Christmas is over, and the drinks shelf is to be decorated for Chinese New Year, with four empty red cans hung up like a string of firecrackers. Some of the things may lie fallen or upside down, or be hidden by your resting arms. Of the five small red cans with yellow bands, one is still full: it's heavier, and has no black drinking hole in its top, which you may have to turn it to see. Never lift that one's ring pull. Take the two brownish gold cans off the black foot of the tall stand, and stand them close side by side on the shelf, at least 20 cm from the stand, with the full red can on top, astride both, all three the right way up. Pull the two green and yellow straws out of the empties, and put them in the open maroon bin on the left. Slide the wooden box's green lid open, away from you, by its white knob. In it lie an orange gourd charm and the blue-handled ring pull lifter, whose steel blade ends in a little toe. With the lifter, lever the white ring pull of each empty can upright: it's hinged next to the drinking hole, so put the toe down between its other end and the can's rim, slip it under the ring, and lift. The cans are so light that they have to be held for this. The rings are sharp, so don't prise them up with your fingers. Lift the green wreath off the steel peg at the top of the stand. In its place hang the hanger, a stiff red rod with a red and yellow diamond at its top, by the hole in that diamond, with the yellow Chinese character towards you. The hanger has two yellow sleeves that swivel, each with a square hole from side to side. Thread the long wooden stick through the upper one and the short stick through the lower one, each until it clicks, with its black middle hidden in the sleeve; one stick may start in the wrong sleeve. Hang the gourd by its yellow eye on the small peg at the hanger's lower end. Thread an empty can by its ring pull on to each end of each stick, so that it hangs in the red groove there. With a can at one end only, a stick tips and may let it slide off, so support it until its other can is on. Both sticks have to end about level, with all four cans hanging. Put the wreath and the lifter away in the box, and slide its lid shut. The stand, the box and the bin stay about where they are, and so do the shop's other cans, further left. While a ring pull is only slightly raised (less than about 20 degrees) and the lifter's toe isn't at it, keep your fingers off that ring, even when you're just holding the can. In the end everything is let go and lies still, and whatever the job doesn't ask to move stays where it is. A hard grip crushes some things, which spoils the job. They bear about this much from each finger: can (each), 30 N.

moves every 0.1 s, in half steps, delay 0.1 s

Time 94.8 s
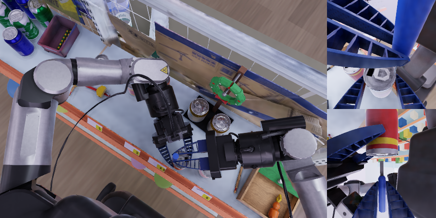C572 R508662266406534493508500400015e586636207 L516685265530543415406500467052e438628306

R500504500
R499510498
R499512498
R498514496
R498510496
R499508498
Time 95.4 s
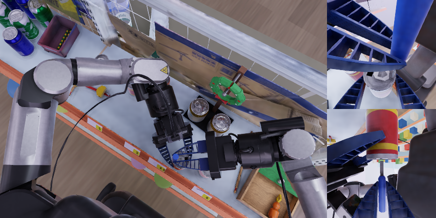C572 R508664266406534493507500400015e586636207 L516685265530543415406500467052e438628306

R499506498
R499506498
R500506500
R500506500
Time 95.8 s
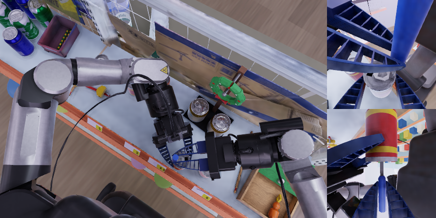C572 R508665266406534493508500400015e586637207 L516685265530543415406500467052e438628306

R500508500
R500508500
R500506500
hold
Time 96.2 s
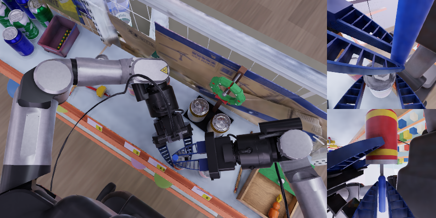C572 R508666266406534493508500400015e586637207 L516685265530543415406500467052e438628306

R502502499
R504502500
R504500500
R504500500
R504498500
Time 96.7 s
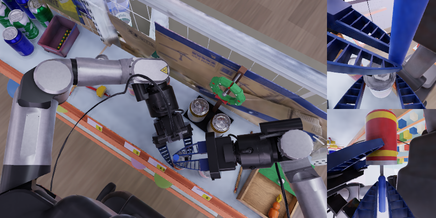C572 R509666266406534493508500400015e586637207 L516685265530543415406500467052e438628306

R503496501
R501492502
R501486502
R503482501
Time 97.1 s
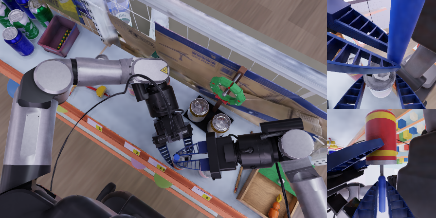C572 R509665266406534493508499400015e586637207 L516685265530543415406500467052e438628306

R504480500
R507482501
R509482500
R510484502
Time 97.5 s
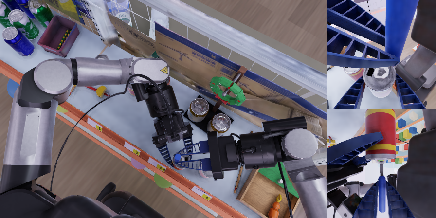C572 R510663266406534492508499400015e586636207 L516685265530543415406500467052e438628306

R511484504
R512486503
R515488504
R515490504
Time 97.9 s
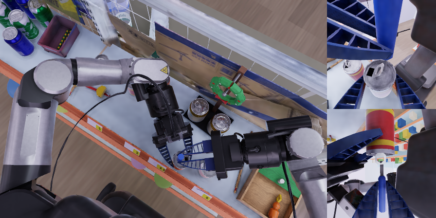C572 R512661266406534492508499400015e586635207 L516685265530543415406500467052e438628306

R512492503
R510494502
R510494502
R508494503
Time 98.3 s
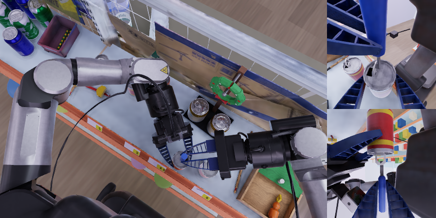C572 R514661266406534492508499400015e586635207 L516685265530543415406500467052e438628306

R504494503
R499494503
R496492502
R494490501
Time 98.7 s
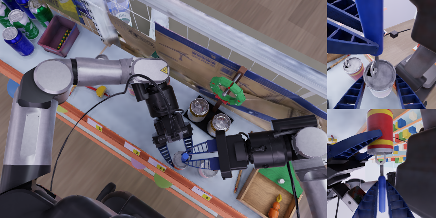C572 R514661266406534493508499400015e586634207 L516685265530543415406500467052e438628306

R493490499
R493492499
R494492501
R494482501
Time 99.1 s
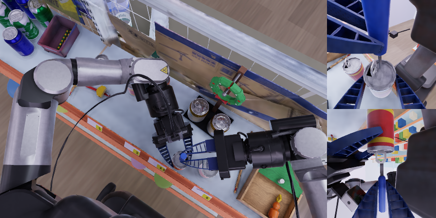C572 R513660266406534493508499400015e587634207 L516685265530543415406500467052e438628306

R494474501
R497480499
R500490500
R500494500
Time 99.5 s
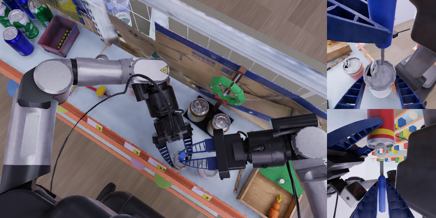C572 R512657266406534493508499400015e587633207 L516685265530543415406500467052e438628306

R498494501
R498494501
R500494500
hold
hold
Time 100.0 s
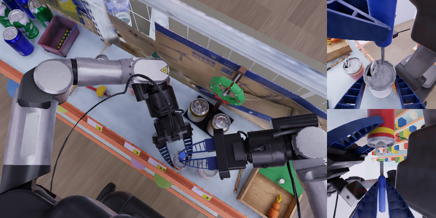C572 R512657266406534493507500400015e587633207 L516685265530543415406500467052e437629306

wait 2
L503522525500492500490e496510500
L505564571500476500490e487534502
L500578582501470502490e483544502
L495548545499482503490e489526501
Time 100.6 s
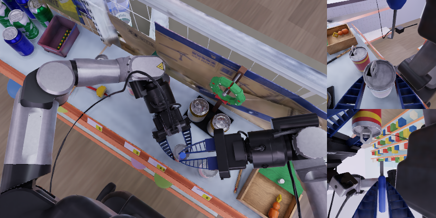C572 R512656266406534493508500400015e587633207 L516694275540544420411500455052e437632306

L499510512
hold
hold
hold
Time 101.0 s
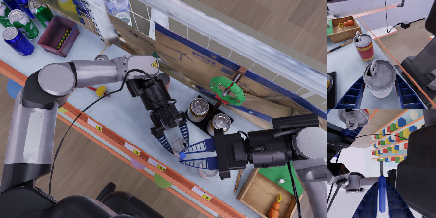C572 R512656266406534493508500400015e587633207 L516696277542544420412500453052e435634306

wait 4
L500504500
L497508499
L497510499
L497510499
L500510500
L498510501
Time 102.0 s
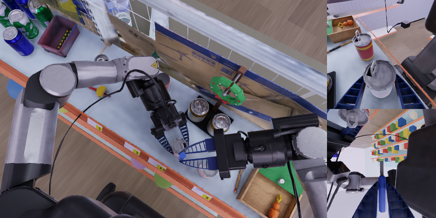C572 R512656266406534493508500400015e587633207 L516697277542543420412500453052e436635306

L497510499
L497510499
L500510500
L498512501
